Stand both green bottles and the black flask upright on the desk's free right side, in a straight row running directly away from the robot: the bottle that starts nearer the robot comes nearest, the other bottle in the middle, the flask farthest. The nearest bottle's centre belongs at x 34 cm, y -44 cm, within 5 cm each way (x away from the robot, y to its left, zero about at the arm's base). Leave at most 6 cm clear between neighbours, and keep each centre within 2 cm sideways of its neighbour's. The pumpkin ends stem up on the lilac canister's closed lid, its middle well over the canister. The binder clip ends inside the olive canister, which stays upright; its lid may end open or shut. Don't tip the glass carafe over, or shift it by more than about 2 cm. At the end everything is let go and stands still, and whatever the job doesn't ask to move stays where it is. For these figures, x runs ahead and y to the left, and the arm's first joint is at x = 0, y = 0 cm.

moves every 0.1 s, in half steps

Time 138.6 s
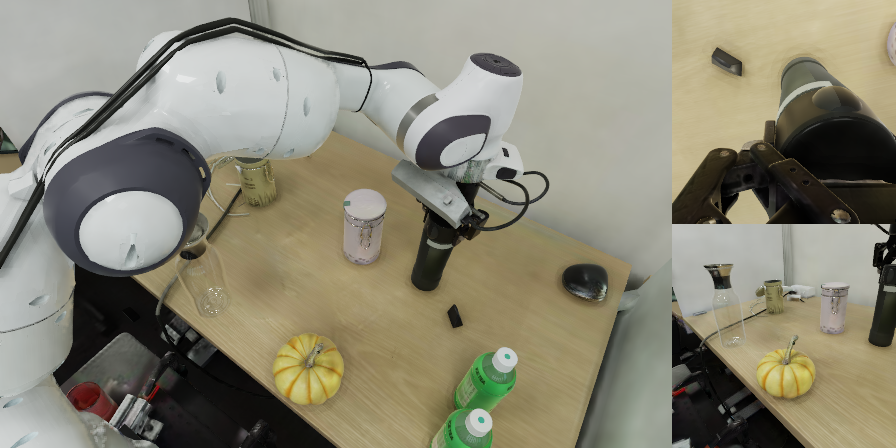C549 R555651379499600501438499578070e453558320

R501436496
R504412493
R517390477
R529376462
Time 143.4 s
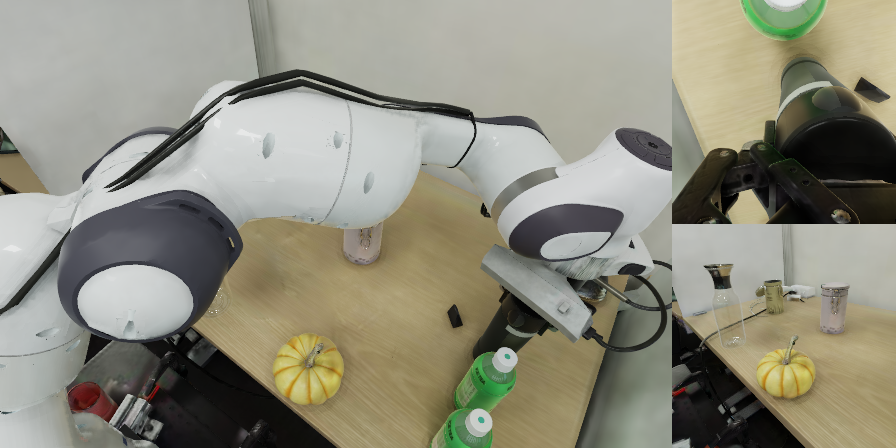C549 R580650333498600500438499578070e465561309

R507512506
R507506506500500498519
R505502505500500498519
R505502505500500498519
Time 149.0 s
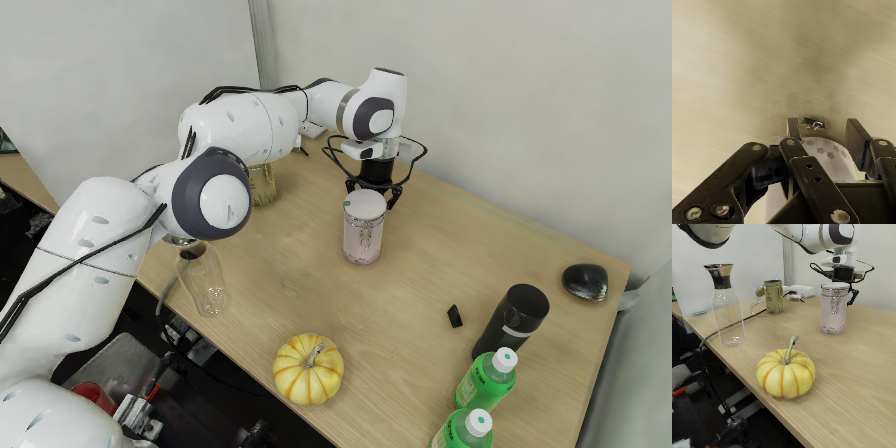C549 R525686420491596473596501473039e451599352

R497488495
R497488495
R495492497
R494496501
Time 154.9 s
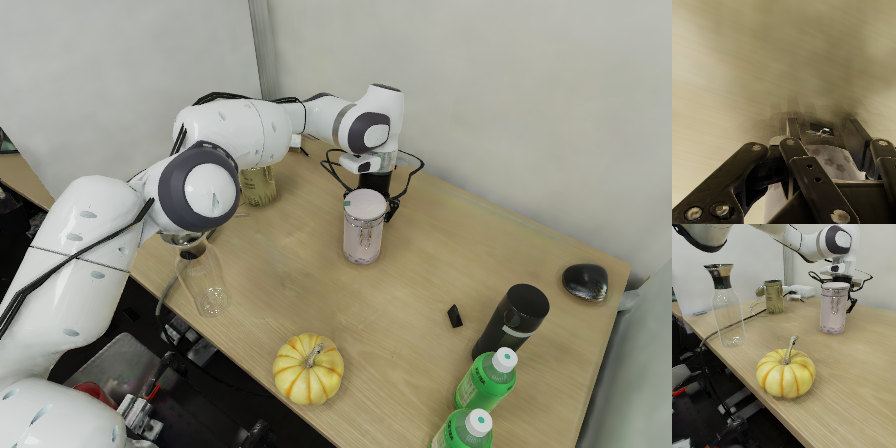C549 R524693416491595470596501473039e447600355

hold
hold
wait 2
R500500498500500500462
R500500500500500500462
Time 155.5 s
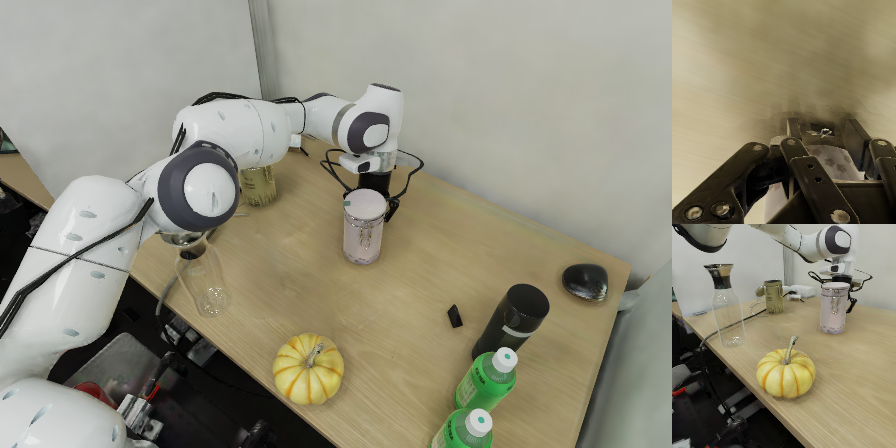C549 R523693416491595470596500473038e447600355

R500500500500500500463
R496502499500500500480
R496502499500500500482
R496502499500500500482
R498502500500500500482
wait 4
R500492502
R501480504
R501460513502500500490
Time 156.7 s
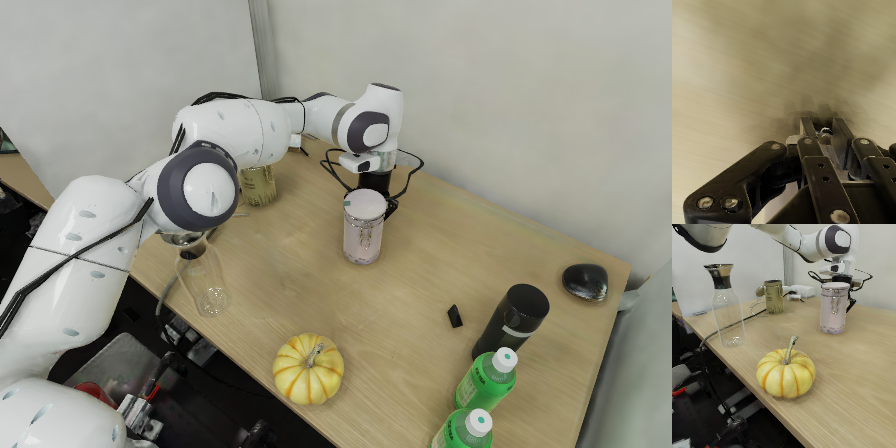C549 R524693416491595470596500473019e447599355

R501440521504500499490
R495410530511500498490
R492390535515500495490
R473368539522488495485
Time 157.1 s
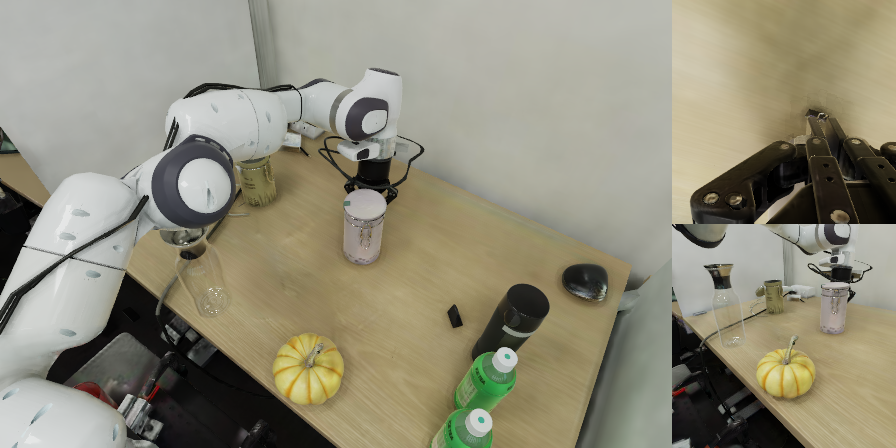C549 R524684421494596474597500475006e445595354

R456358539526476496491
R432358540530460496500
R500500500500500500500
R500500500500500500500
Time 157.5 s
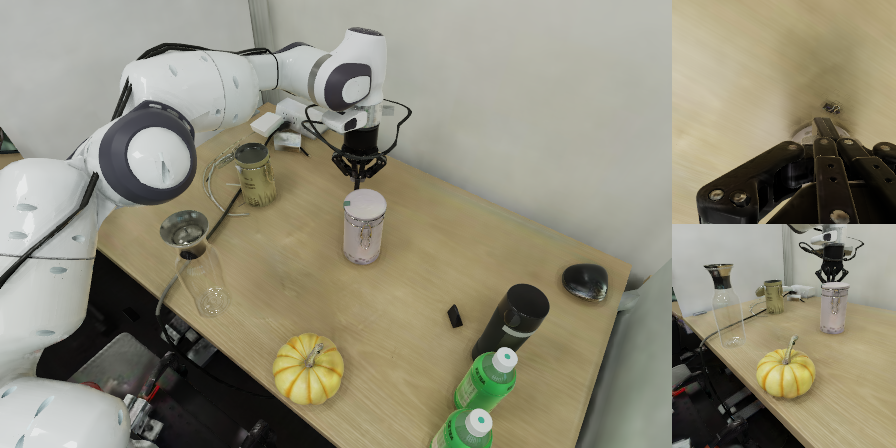C549 R517668428497599484599501486001e438583352

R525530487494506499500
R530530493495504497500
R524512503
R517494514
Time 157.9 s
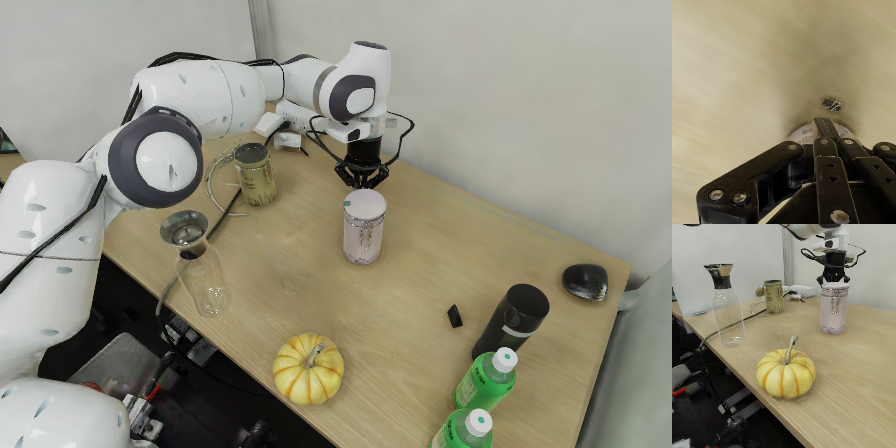C549 R518673425496598481599501484001e439585353

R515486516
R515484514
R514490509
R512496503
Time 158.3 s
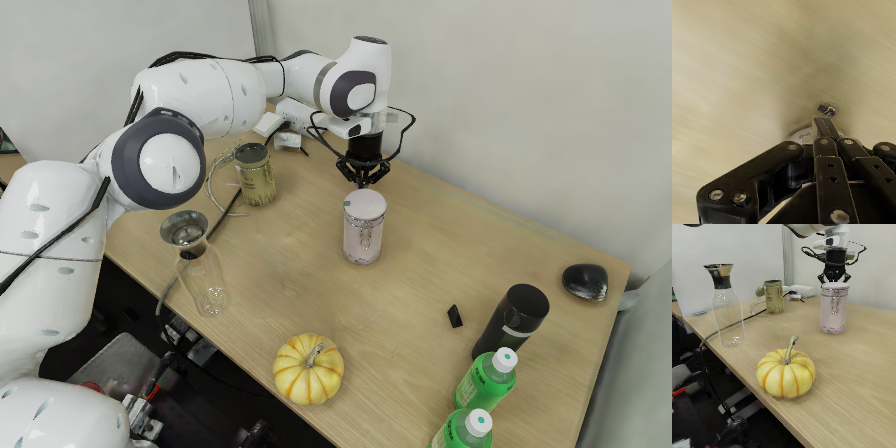C549 R520671427497599483599500484001e440586353

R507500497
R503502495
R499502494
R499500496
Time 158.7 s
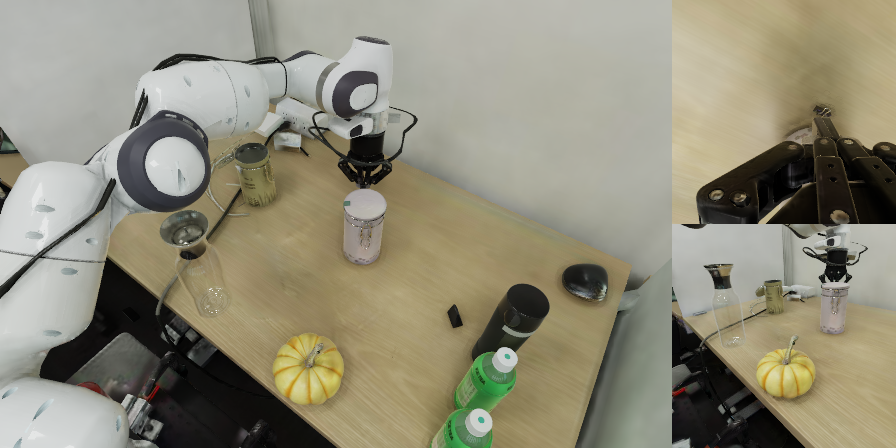C549 R520672427497598482599500484001e441587353

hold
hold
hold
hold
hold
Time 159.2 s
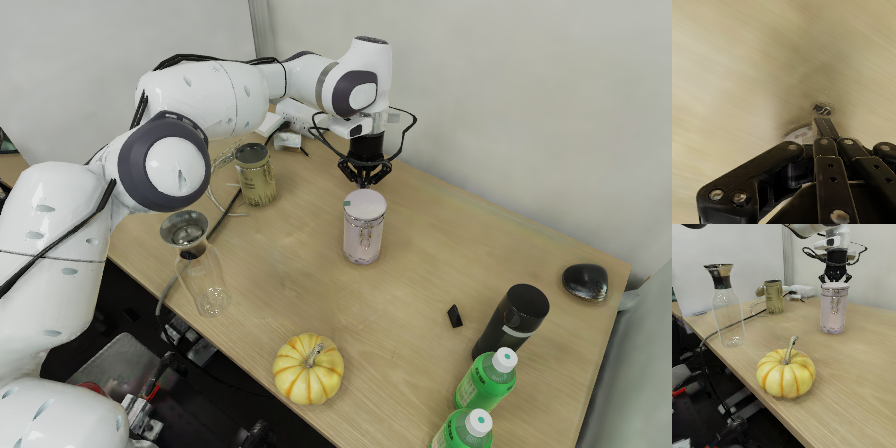C549 R520672427498598482599499484001e441587353

R507506495500508500535
R516516493498516502535
R528532486494528501534
R539546482492538500520
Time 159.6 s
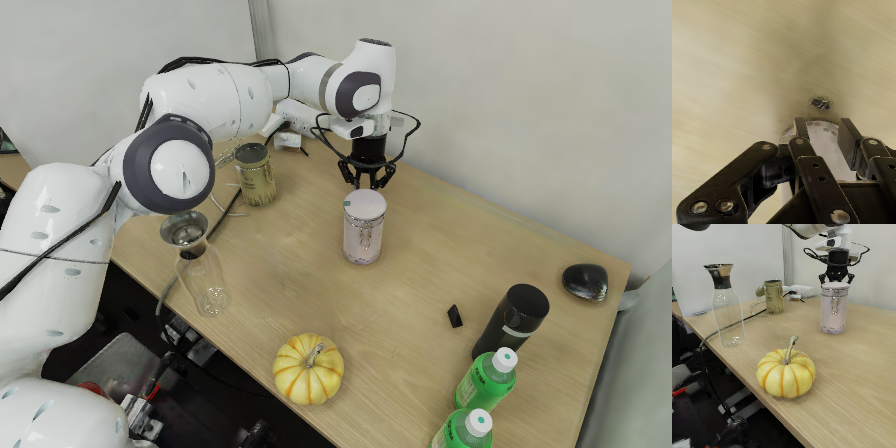C549 R521672425497598480597499478028e442588353

R541560483494540501507
R534568485495538503500
R520566492499526504500
R509560496503516505500
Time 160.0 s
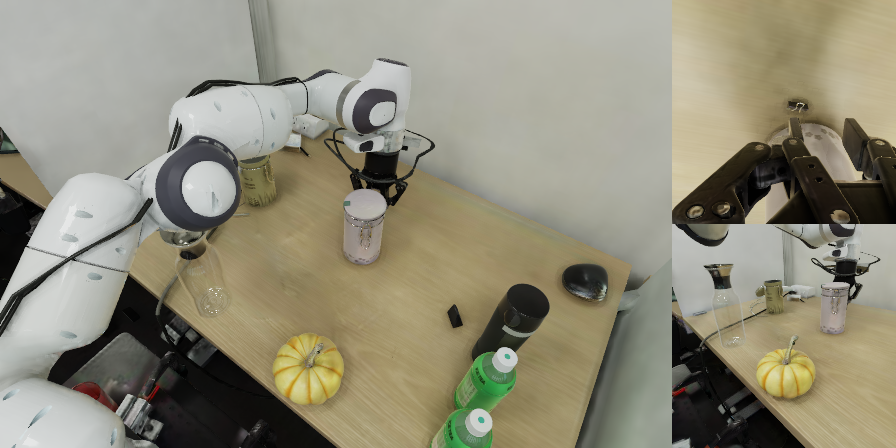C549 R528682419494596474591495459036e449597353

R497548503505508505500
R490540506507504504500
R490530510509502504500e481506512
R490526510512502503500e477502511
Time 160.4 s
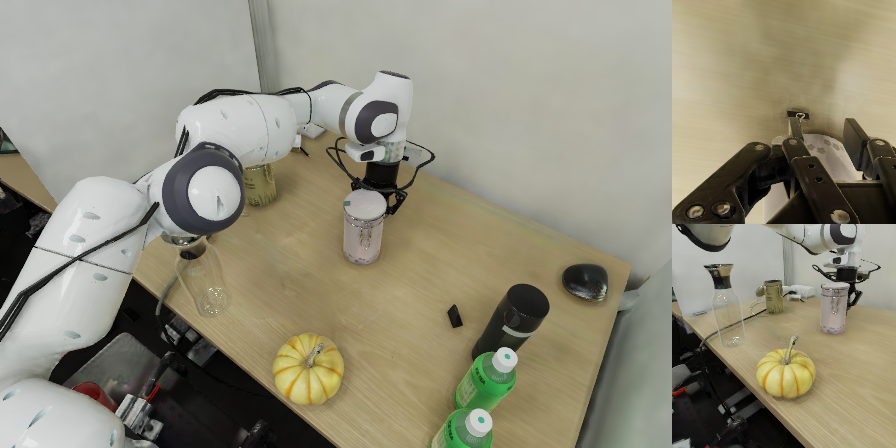C549 R528687418492596474590496457036e449599353

R494518509510502502500
R496514507508500502500
R496510509508498502500
R498508508508498502500
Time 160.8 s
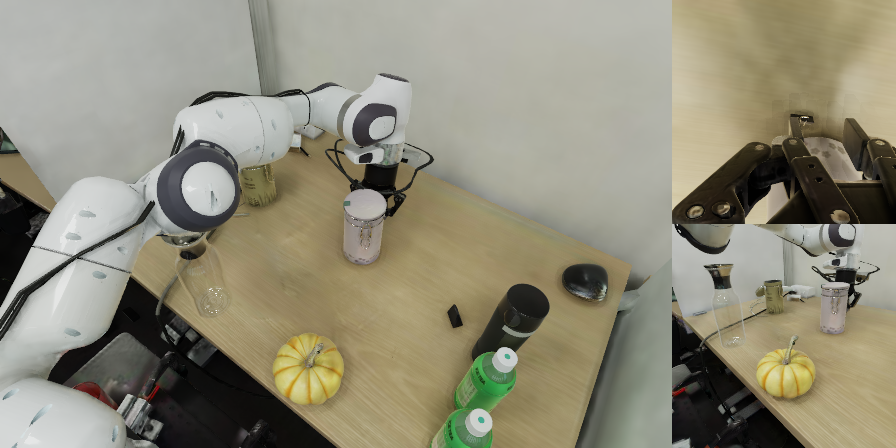C549 R527688418492596474590496456036e448600354

R498508508508498502500
R498508510508498502500
R498508508508498502500
R499506504
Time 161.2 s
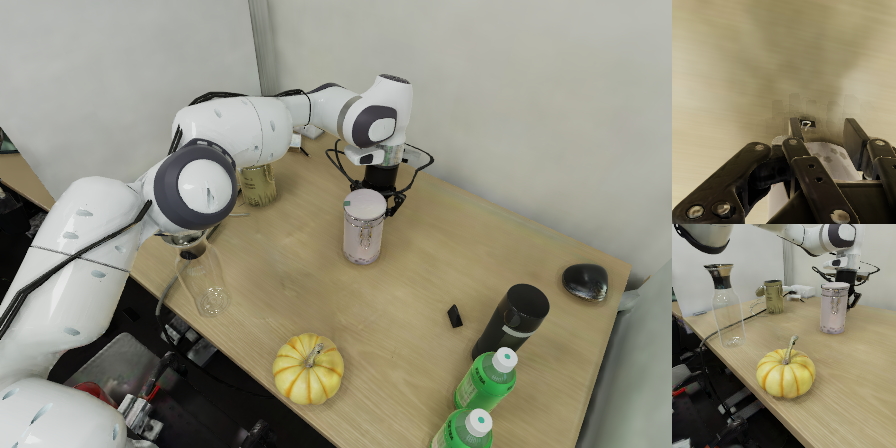C549 R527689419491597476590497457036e447600355

hold
hold
R498498502
R498496502
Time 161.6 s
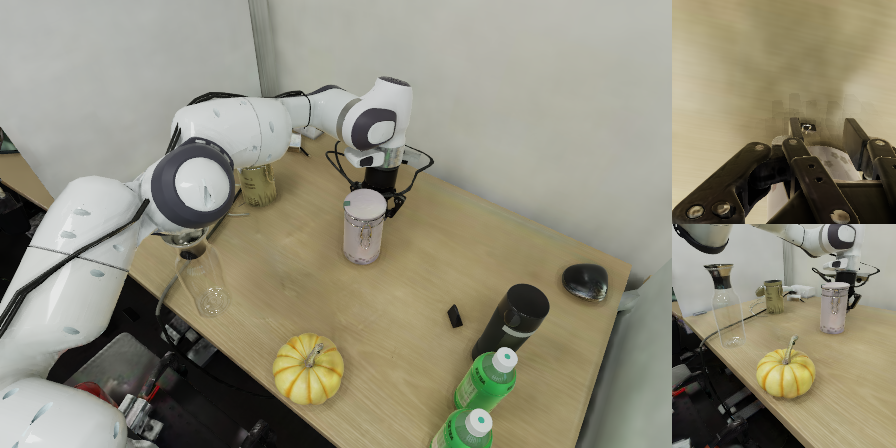C549 R527690419491597477590498457036e447600355

R498494502
R498494502
R498494502
R498496502
R498496502
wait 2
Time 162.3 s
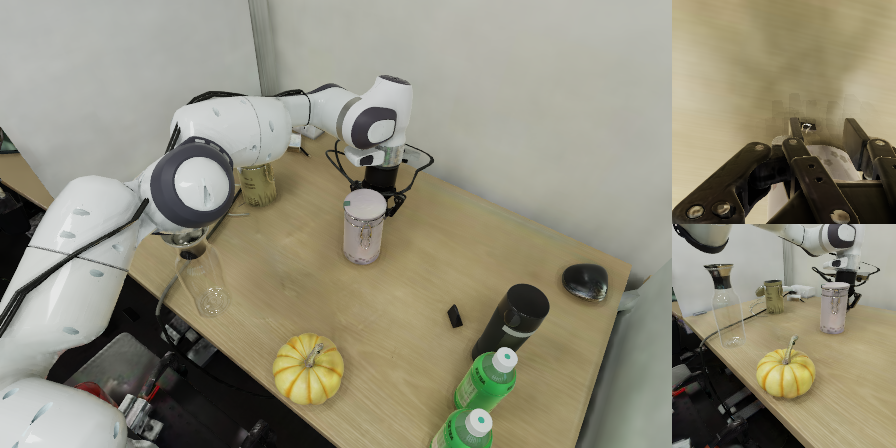C549 R527689419491597477590498457036e447599355

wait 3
R491504496500506502500
R485508495502510502500
R481510492502516502500
R479512491502522502500
R483508494502520500500
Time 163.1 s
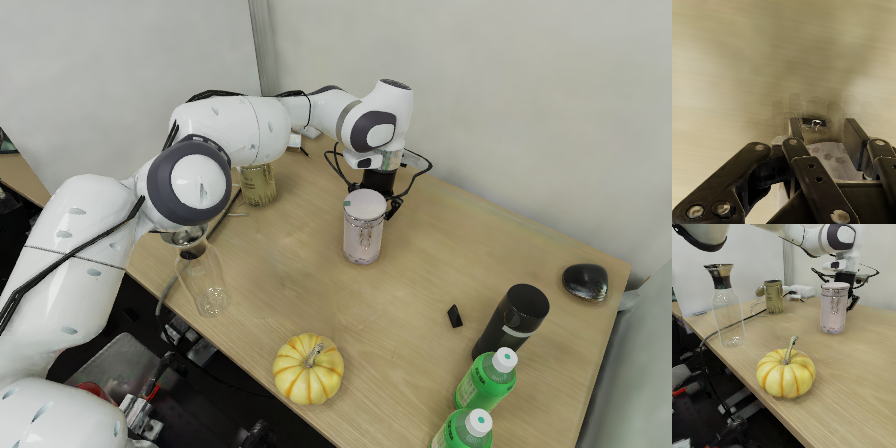C549 R525690418488597478588500452036e445598355

R486508497502516498500e475494509
R492504500502512498500e477496509
R498502500501508496500
R502502498499504496500
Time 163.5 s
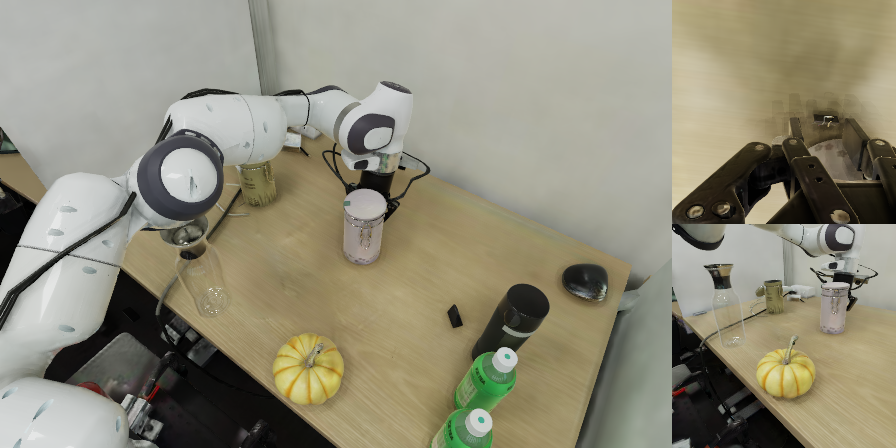C549 R522691418486597480586502448036e443597356

R505504497499504496500
R507504497
R509502498
R508502500
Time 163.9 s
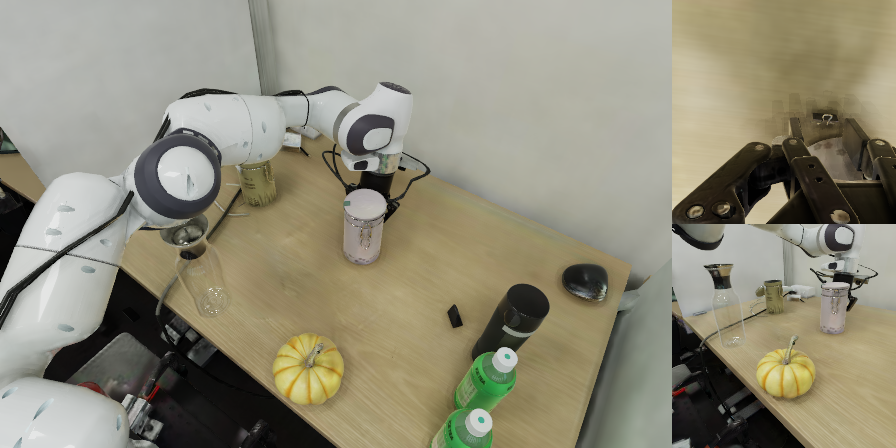C549 R523691417486597480585501448036e443597356

R506502501
R503504503
R502504502
R502504502
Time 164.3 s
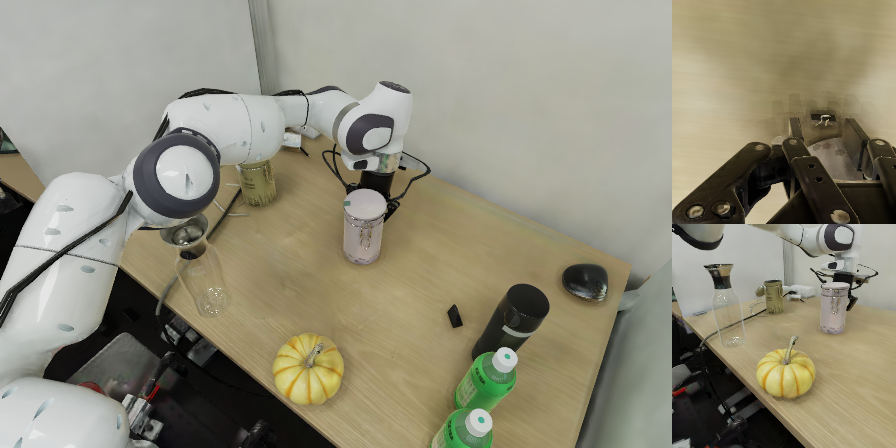C549 R523691417487597480585501447036e442597356

R502504500
R502504500
hold
hold
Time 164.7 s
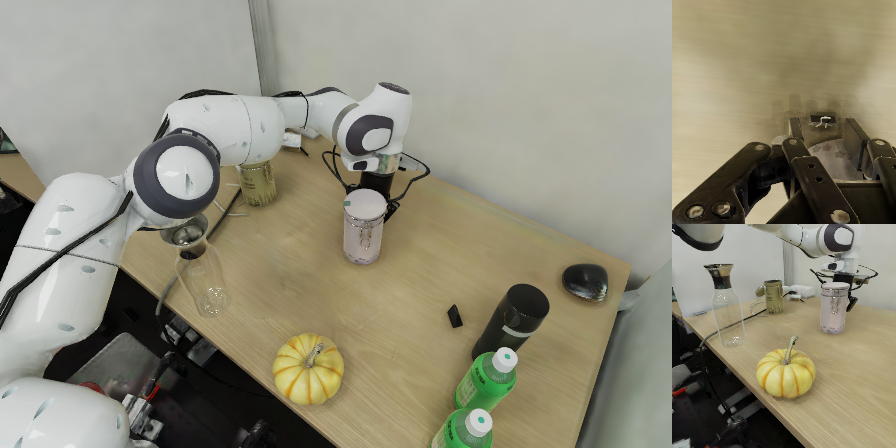C549 R523691417487597480585500447036e442597356

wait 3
R502504502
R504510501
R504512501
R504514501
R502512500
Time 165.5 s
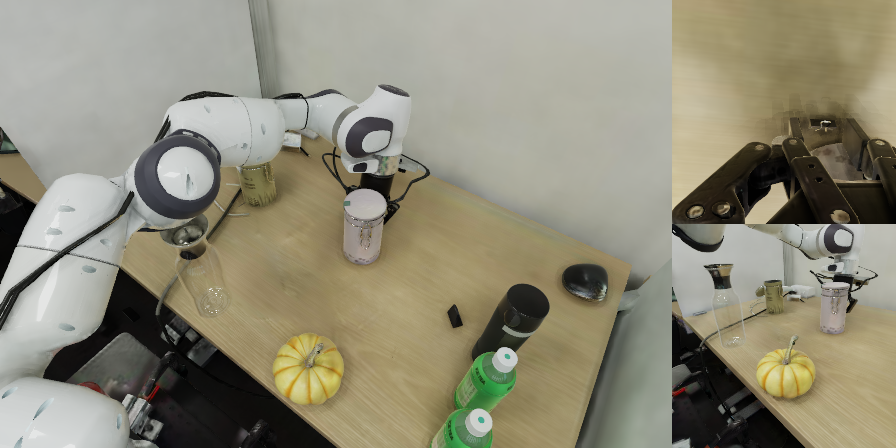C549 R523693417487597480585500447036e442598356

R502510502e496520507
R502508502e494520507
R502508500
R499508496496494501500
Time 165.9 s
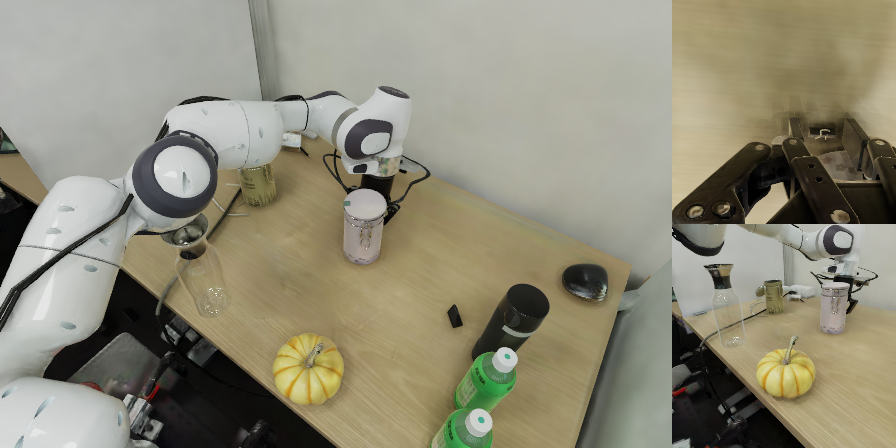C549 R524694418488598481584499445036e441600357

R500500500500500500500
hold
hold
hold
